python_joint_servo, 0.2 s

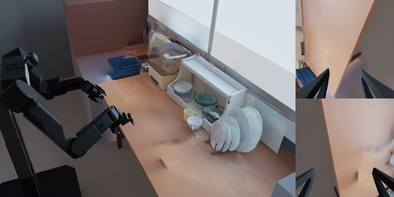R joints -37 22 34 -81 -2 57 64, 634 -161 139, 48 2 -88, 88 -5 48, 99. L joints 21 -22 -25 100 -5 -42 -73, 581 183 152, 62 9 -78, -73 -30 -61, 53. Torso joints 40. Base. Camera 268 -1423 1253, 31 77 -56, 93 -37 0
right.servo_j([-0.638, 0.377, 0.585, -1.413, -0.031, 0.994, 1.115])
right.gripper.move(0.099)
left.servo_j([0.367, -0.381, -0.441, 1.739, -0.086, -0.730, -1.266])
left.gripper.move(0.053)
torso.move(0.040)
base.move(0.000, 0.000, 0.000)

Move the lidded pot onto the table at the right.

right.servo_j([-0.684, 0.362, 0.624, -1.379, -0.040, 1.057, 1.133])
left.servo_j([0.395, -0.384, -0.470, 1.744, -0.066, -0.784, -1.308])
left.gripper.move(0.051)
